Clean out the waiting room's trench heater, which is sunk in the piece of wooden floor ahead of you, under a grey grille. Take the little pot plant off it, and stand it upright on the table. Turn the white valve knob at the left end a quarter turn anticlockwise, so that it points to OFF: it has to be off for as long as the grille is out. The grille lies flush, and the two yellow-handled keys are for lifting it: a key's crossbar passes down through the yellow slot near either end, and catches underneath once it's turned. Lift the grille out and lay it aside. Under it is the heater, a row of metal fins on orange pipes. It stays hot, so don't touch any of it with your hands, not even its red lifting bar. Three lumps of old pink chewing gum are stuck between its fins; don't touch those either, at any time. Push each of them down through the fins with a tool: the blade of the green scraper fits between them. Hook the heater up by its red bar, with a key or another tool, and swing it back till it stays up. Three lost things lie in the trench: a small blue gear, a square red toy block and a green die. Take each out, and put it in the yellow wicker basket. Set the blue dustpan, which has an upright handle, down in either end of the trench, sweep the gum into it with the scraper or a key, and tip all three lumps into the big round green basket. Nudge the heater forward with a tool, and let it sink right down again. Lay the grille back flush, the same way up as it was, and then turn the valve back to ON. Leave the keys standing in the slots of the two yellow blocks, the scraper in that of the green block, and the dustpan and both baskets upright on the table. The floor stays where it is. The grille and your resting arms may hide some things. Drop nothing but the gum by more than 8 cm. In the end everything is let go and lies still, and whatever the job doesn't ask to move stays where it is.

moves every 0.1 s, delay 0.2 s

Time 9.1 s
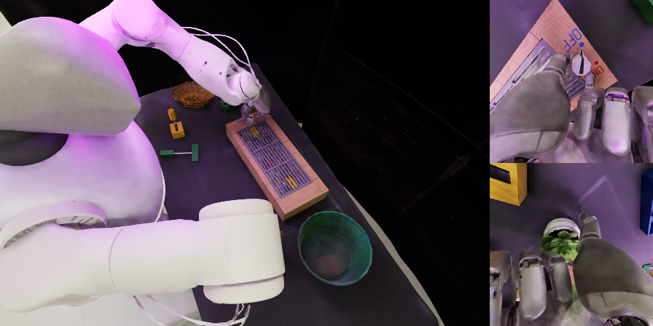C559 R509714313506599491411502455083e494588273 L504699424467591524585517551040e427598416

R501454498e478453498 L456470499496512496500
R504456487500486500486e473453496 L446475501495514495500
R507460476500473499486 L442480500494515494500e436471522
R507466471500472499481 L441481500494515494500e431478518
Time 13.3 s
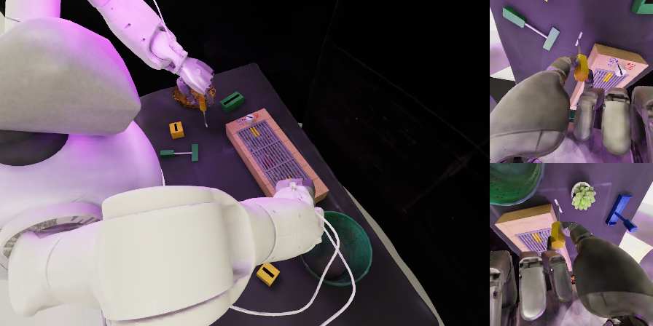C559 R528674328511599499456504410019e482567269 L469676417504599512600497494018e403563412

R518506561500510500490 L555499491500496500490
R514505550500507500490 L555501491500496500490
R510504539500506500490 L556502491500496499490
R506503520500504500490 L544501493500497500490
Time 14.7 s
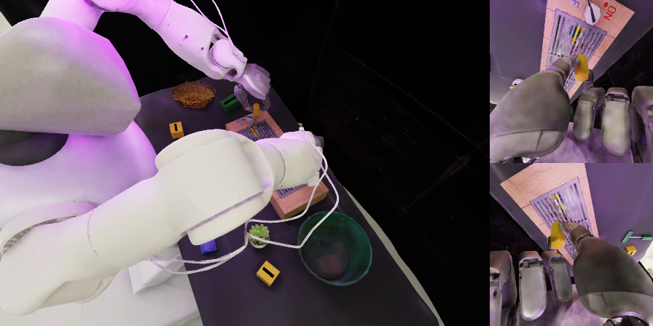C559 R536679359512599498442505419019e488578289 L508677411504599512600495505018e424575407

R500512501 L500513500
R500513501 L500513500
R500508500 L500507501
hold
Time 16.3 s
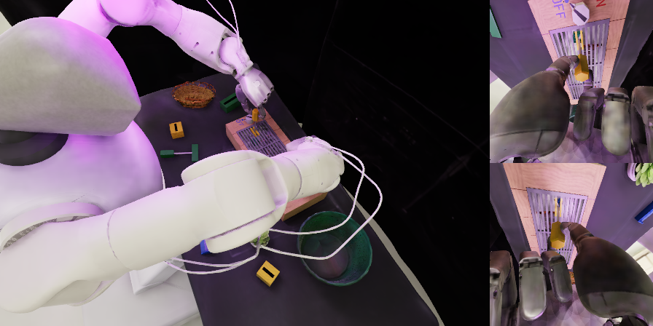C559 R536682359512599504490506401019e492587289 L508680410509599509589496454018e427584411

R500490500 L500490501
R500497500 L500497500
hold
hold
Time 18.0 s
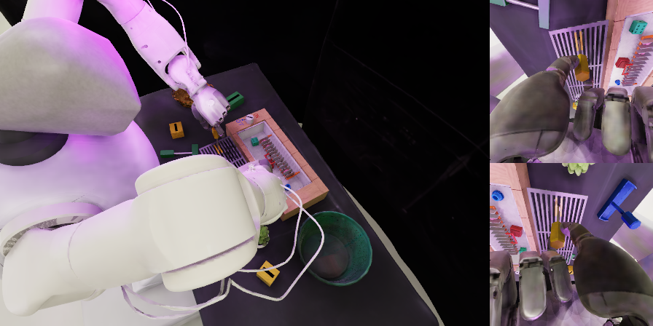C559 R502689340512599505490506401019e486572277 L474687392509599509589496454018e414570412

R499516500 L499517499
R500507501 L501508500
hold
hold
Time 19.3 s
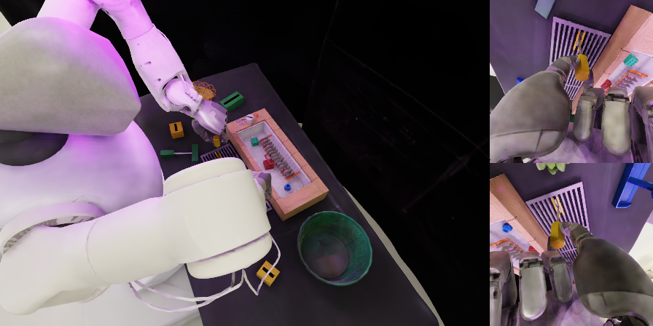C559 R503697340513599499444506418019e489578279 L474695393504599512600496503018e419575413

R500492500 L499491501
R500484500 L499482501
R503473500500498500490 L493473506
R506465500500496500490 L485468511500502500490e471471496
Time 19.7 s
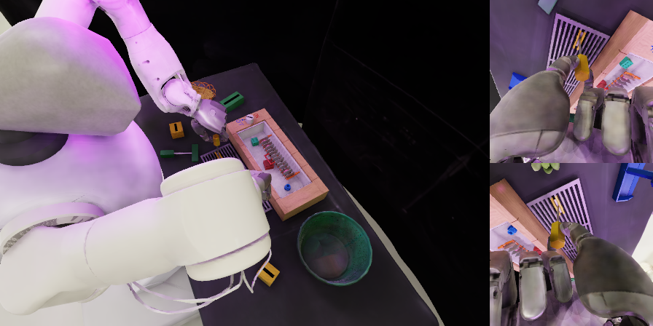C559 R502693340513599498442506419019e488575277 L474691393504599512600496505018e415572413

R523465500500485500490 L469481522500504499490e468478500
R538467500500474500490 L456495531500505499490
R543469500500471500490 L452499533500505500490
R544470500500471500490 L451499533500506500490
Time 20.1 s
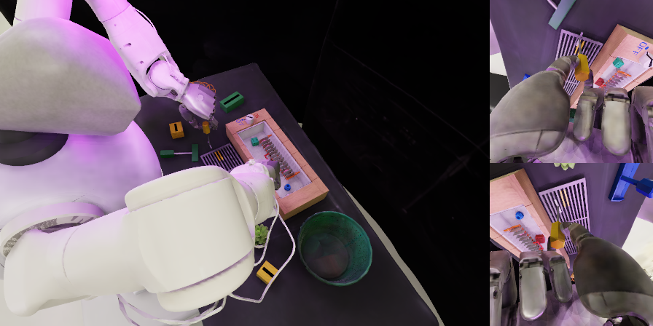C559 R512678340512599501463506407019e485570271 L461683402504599512600496499018e403564414

R534477499500477500490 L451500533500506500490
R525483500500483500490 L452500533500505499490
R513492500500492500490 L462499526500504499490e488497500
R502499500 L471500519500503500490e494498499
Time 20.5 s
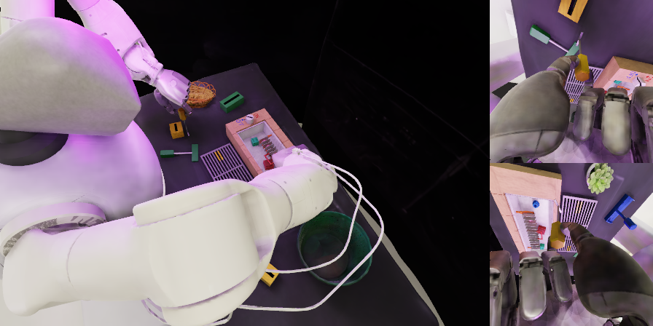C559 R527667341511599505498506400019e486572270 L439683417506599512599495490018e392561416

L485500510
L498500502
hold
hold
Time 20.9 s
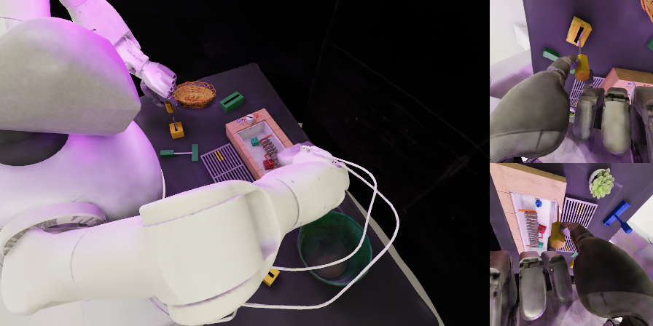C559 R528667341511599506499506400019e487573270 L432683422506599511599495487018e389561416

hold
L498503500500503501490
L497506500500506501490
L499504500500503500490
hold
L500508500
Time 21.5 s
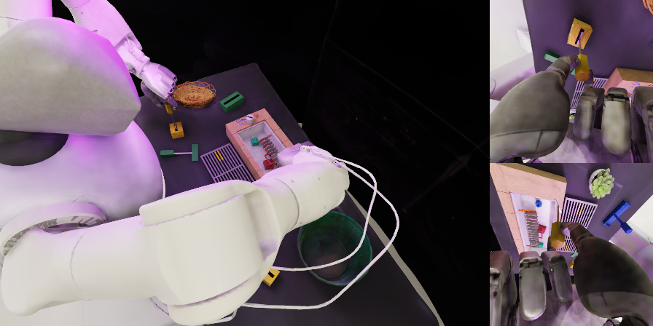C559 R528667341511599506499506400019e487573270 L431685422506599511598496483018e390563418

L500516500
L499519500
L499521500e494519517
L499512499e492512511
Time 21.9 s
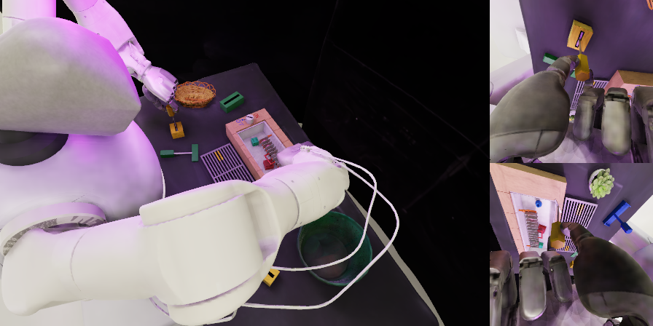C559 R528667341511599506499506400019e487573270 L431690422506599511598496483018e390566421

L500502499
hold
hold
hold
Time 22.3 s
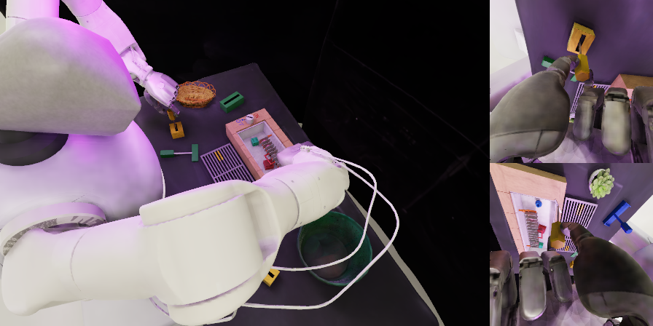C559 R528667341511599506499506400019e487573270 L431693421506599511598496483018e389570424

L500500500500500500531
L500500500500500500531
L500500500500500500521
hold
hold
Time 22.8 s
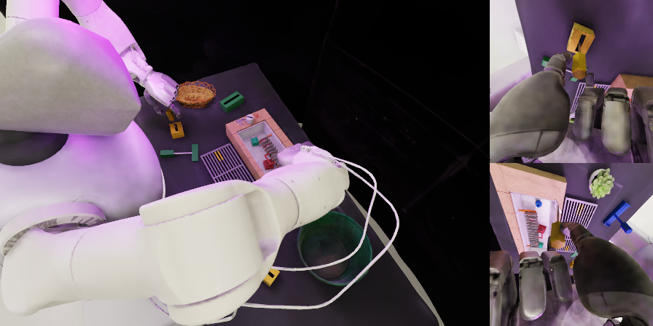C559 R528667341511599506499506400019e487573270 L431693421506599511598496483044e389569423

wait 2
L500485500
L500469500
L500467516503489505500
L498471531506478509500
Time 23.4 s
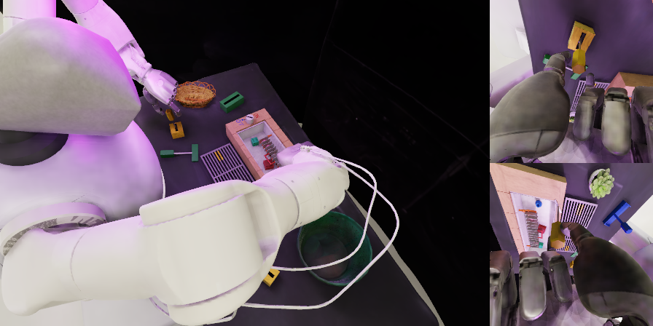C559 R528667341511599506499506400019e487573270 L431687421506599511598496483044e388565420

L493488536505469512500
L489504537503461514500e531497486
L485512523498459513500e533503492
L481516511494459512500
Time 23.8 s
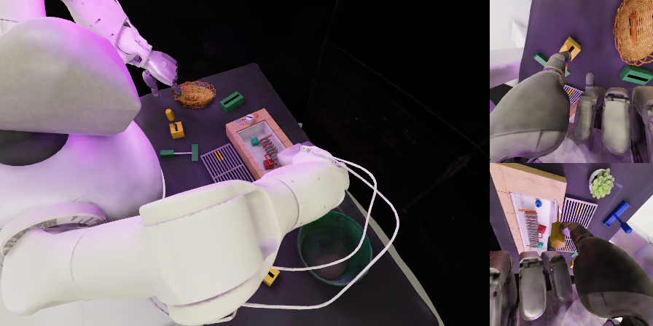C559 R528667341511599506499506400019e487573270 L429681437482597514594513531044e390558412

L481520499489458508500
L481523490486458505500e501515516
L482525484486458504500e502516516
L482525480486458503500
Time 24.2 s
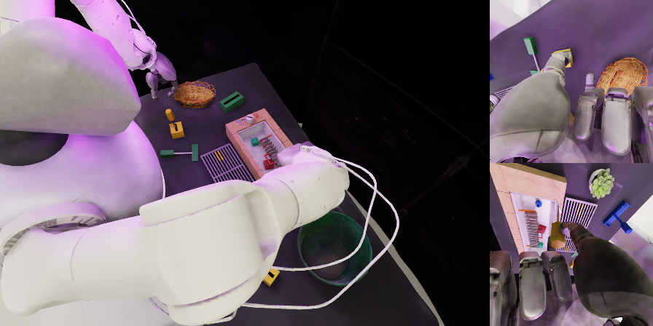C559 R528667341511599506499506400019e487573270 L420690439470593480553534578044e394562415

L484523479487458502500
L486522480488457502500e487518518
L488517481490457502500e489515514
L489513483491457503500
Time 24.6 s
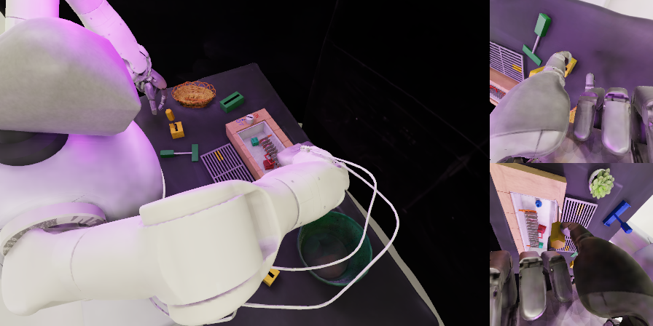C559 R528667341511599506499506400019e487573270 L412701430492585448495552585044e389569423

L492509485492457504500
L494504487493457506500e489506505
L497499485491457507500e496501501
L498497484490458508500
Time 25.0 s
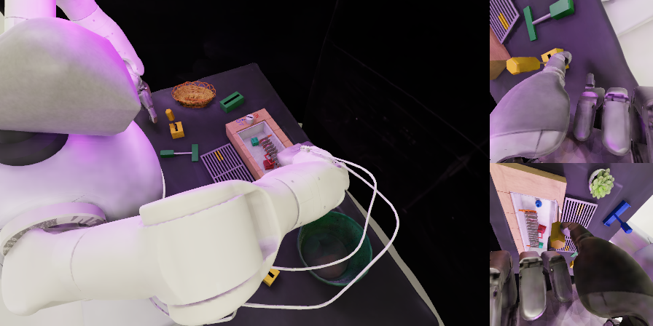C559 R528667341511599506499506400019e487573270 L407705423525578443441559555044e381574428

L502496479487459508500
L505495474484459507500e494503502
L509496470481460505500e500505503
L511498468479462504500
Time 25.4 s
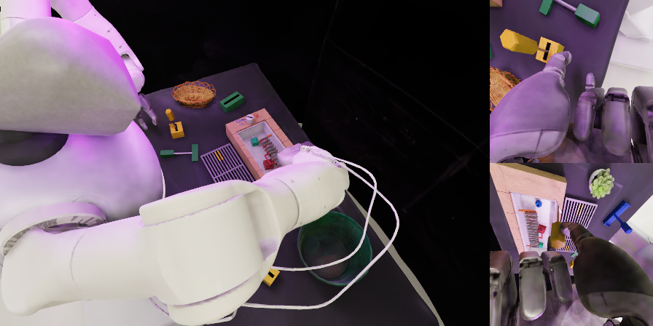C559 R528667341511599506499506400019e487573270 L407703413551572453416555494044e376577430

L515500468477463502500
L518501470476463501500e489522510
L518504477476462500500e492524509
L516506483477462500500
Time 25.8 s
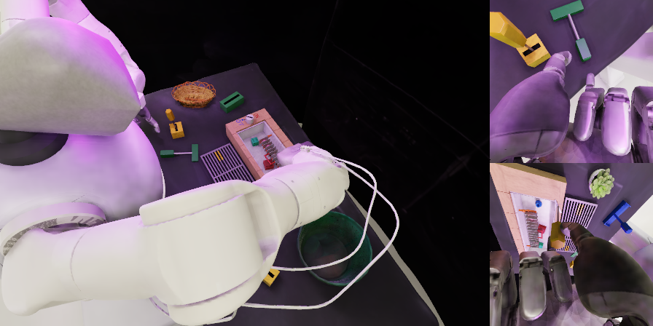C559 R528667341511599506499506400019e487573270 L414702398573560467438538431044e369584432

L513508490480463500500
L510511497482465500500
L506511501486471500500
L504509502489477501500e489518500
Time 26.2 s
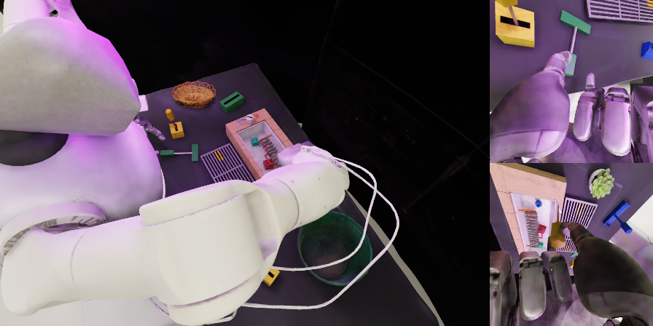C559 R528667341511599506499506400019e487573270 L421706393585553495488510401044e362595435

L502504501495488501500e497508501
hold
hold
hold
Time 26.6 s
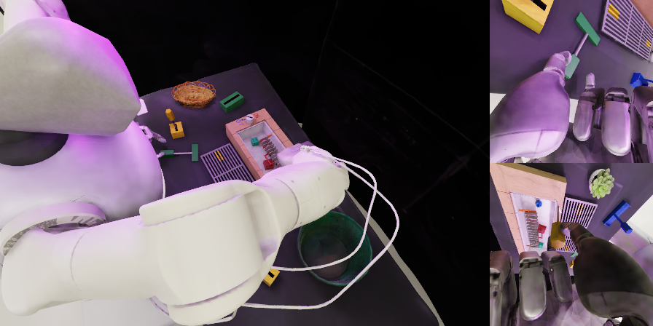C559 R528667341511599506499506400019e487573270 L422708394584554508508502400044e357602435

hold
L500510500
L500519500499500501500
L500523498
L500525498
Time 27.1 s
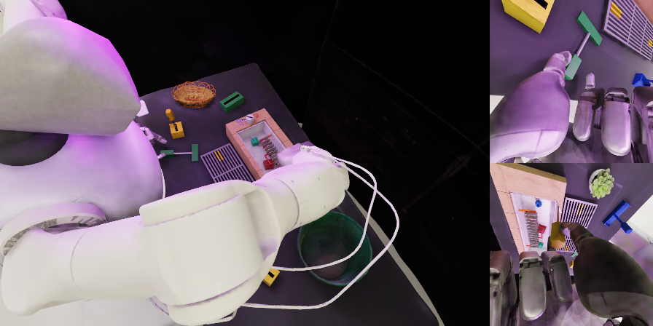C559 R528667341511599506499506400019e487573270 L423712394583555507508501400044e352608434

L500517499
L501508499
L500503500499500500460
L500500500500500500500
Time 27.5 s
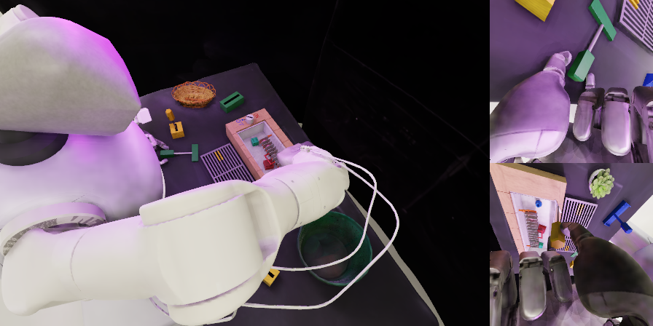C559 R528667341511599506499506400019e487573270 L423719393583555507508501400044e343619430

L500500500500500500531
L499499501500500500531
L499500500500500500517
hold
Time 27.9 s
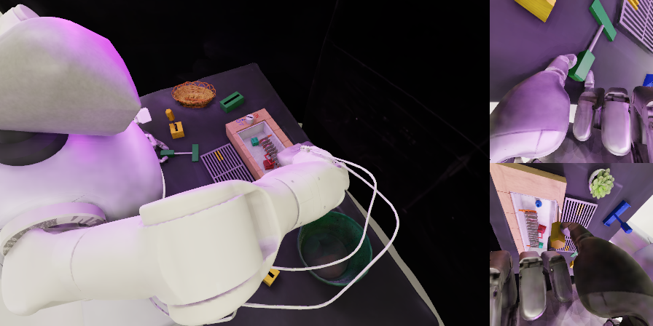C559 R528667341511599506499506400019e487573270 L422718394583555508508501400034e343619430

hold
hold
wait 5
L500500500500500500487
L500500500500500500487
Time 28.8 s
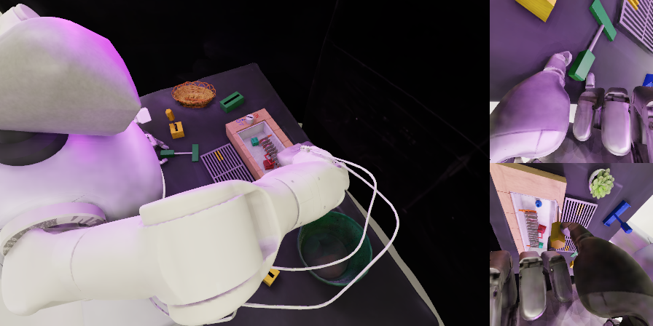C559 R528667341511599506499506400019e487573270 L422718394583555508509501400043e343619430

L500500500500500500495
hold
hold
hold
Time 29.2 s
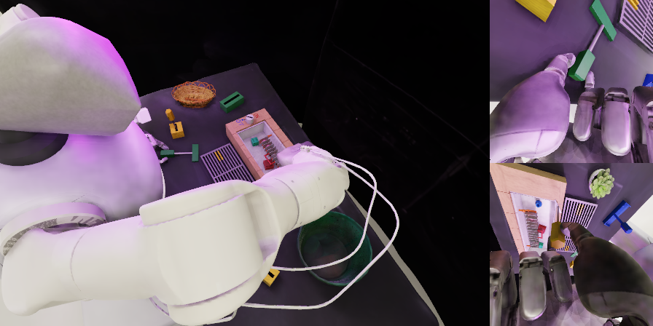C559 R528667341511599506499506400019e487573270 L422718394583555508509501400032e343619430

L501501500
L502502501
L502501501500500500469
L501500500500500500469
L500500500500500500485
L500500500500500500485
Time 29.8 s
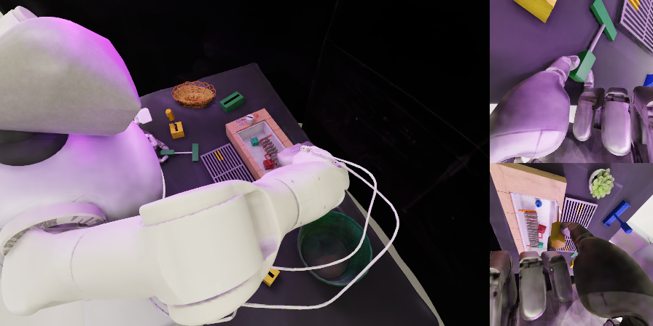C559 R528667341511599506499506400019e487573270 L423719394583555508509501400018e343619429

L500500500500500500485
L500492500
L500485500
L500483500
L500483500
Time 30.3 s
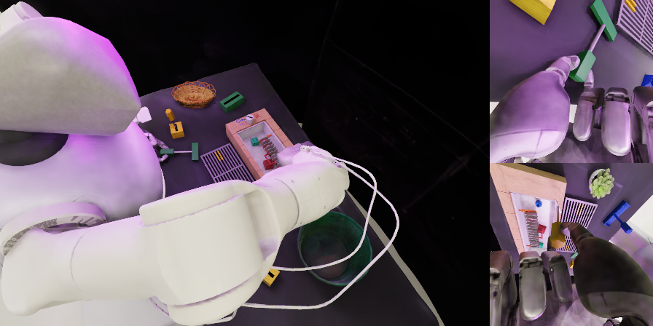C559 R528667341511599506499506400019e487573270 L423715394584554508509501400018e347615431

L499491500
hold
hold
hold
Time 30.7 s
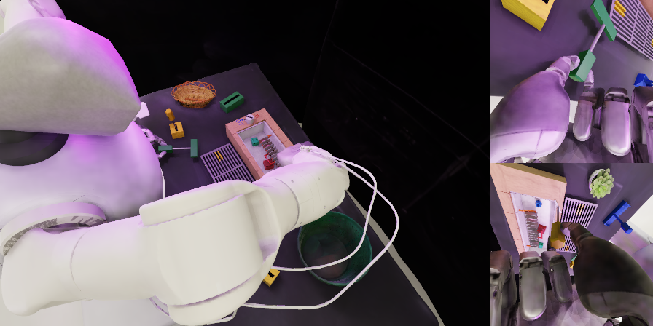C559 R528667341511599506499506400019e487573270 L423711394583555508508501400018e354607435

L510494499505508496490
L520488498511516492490
L531483496517524488490
L539479494522530484490
L540480493522530483490
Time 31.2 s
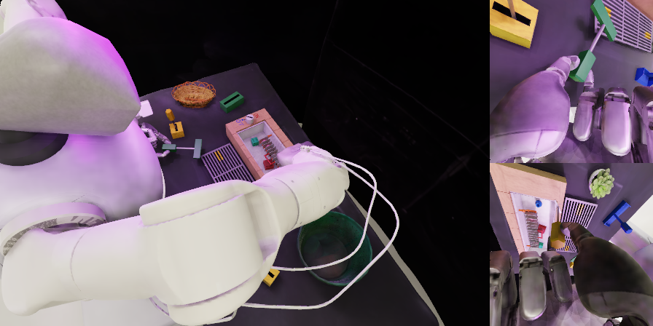C559 R528667341511599506499506400019e487573270 L431707393590544494485518403018e351613433

L543481494522530482490
L543478493524526479490
L525487496516514486490e497546478
L511494499507505494490e499522489
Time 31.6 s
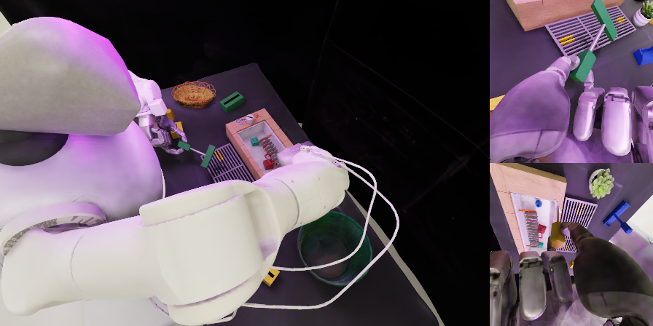C559 R528667341511599506499506400019e487573270 L446700390590528467457554428018e341633425

L503498500
hold
hold
hold
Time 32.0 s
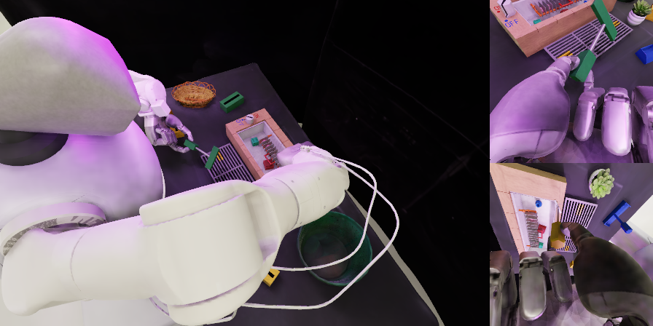C559 R528667341511599506499506400019e487573270 L448699390590525465457560433018e341640422

L500499501e500497502
L498496502502502498490e501487507
L496492504504505496490e503473515
L495489504505506495490e506461519
L495486504506507494490e510453520
L495484503506508494490e515447519
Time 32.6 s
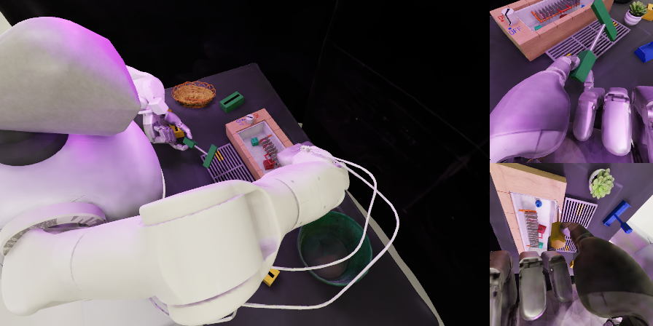C559 R528667341511599506499506400019e487573270 L447695391589521460457566438018e343630426

L496483500505508494490e521443516
L496483499504507494490e526443512
L497485497503505495490e530445508
L500485498503504496490e530453503
